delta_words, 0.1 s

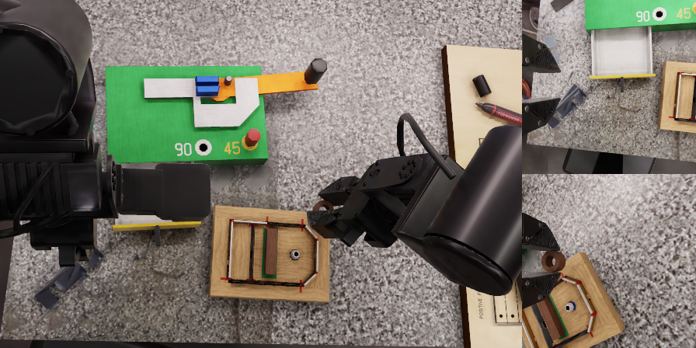R 228 802 156, -21 97 14, -55 0 -83, 26. L -72 739 113, 1 100 0, 4 0 -100, 30. Camera 866, 17 96 24, 98 -18 0

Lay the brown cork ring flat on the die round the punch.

R left 13 up 3 near 22 ccw 4 close 13 L right 0 open 1
